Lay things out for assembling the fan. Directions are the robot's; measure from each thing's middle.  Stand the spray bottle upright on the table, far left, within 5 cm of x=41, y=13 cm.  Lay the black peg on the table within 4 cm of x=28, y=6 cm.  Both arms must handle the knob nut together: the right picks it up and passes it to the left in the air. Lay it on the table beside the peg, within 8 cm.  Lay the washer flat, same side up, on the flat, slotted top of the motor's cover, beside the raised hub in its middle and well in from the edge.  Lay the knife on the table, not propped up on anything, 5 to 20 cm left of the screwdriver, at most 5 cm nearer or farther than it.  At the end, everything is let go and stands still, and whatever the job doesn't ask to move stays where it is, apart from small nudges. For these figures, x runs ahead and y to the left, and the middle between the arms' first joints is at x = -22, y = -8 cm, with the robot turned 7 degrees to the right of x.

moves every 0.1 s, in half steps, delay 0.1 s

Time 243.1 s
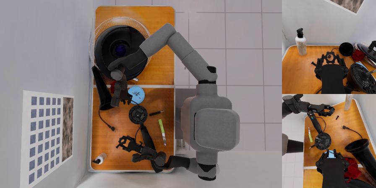C587 R476812250512578439402520507020e532748336 L468819189409527533527477593053e606807149

R516560538534438534500e482488483 L488574401468478466490
R518562540535434533500e484490483 L489570407469480469490
R519566543534434528500 L493558429476486475490
R521566543535432524500 L493546450483490479490
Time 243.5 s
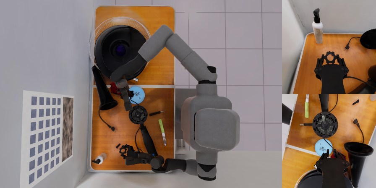C587 R479826259510595470409496458020e528744333 L466836168418556509508496600053e599809148

R521566545533434522500 L494536469490494483490
R521562543533434522500 L495530482495496488490
R517552534527448516500 L498530493497498489490
R516540523520460512500 L501534498499500487490
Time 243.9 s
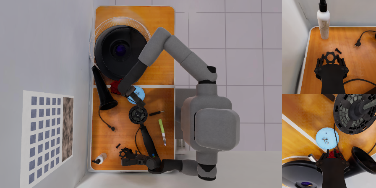C587 R482838268502600496437498422020e525742330 L466844164424565503505500600053e594811148

R509522513511478505500e491478489 L498532499499500487490
R507508504502494501500e493474490 L500534500499500487490
L499520502500500492490
R501500504 L499506502
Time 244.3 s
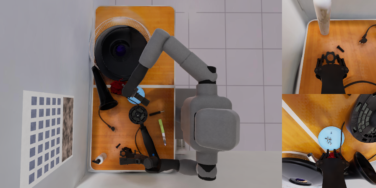C587 R483840269500600500444499417020e524739328 L466849163429570503505501600053e591811148

L498498501502498501516
L499500502502498501516
L499500502500500500515
Le500498492
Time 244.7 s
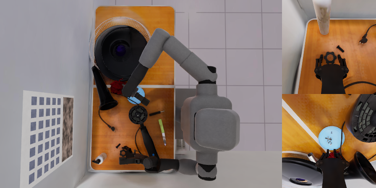C587 R483840270500600500444500417020e524739328 L466850164429571503505500600066e591812149

hold
hold
hold
hold
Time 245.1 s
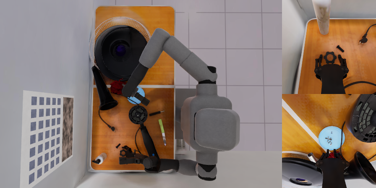C587 R483840270500600500444500417020e524739328 L466850164430571503505500600069e592811148

R500518500 L507480498502500509500
R500534500 L513462497501500517500
R503542503 L530444498501500527500
R501538502 L540432497501500534500
R501532502 L544444498501500527500
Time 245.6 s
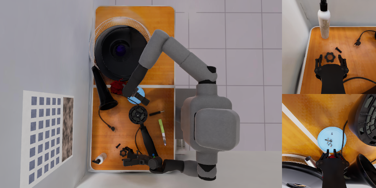C587 R483846270499600499444499417020e523741327 L468840164419559504505500600069e600809146

R502528501 L538458496501500519500
R500522500 L523480500501500511500
R500516500 L509496498
R500514500
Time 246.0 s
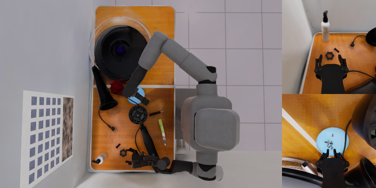C587 R483851270500600500444499417020e522744326 L474833163412548504504500600069e611804145

R500514500
R500510500
R502508501
R502508501
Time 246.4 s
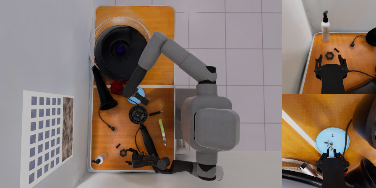C587 R483852270500600500444499417019e522744326 L474833163412548504505500600069e611803145

R502508501e496496493
R502508501
R502508501
R502508501
R502508501
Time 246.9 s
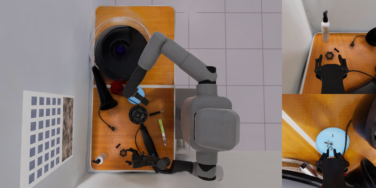C587 R483852270499600500444499417019e521743325 L474833163412548504505500600069e611803145

R502508501
R504508501
R504506501
R504506501
R504508501
R504508501501498498495
R504508501501498498495
R504508501502500499495
R504506501502500499495
R504506501501500498495
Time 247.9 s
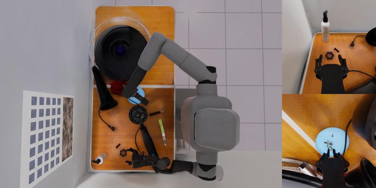C587 R482852270499600500444500417013e521743325 L474833163412548504505500600069e611803145

R505506504500500500495
R505504504500500500495
R505504504501500498495
R503504503501500498495
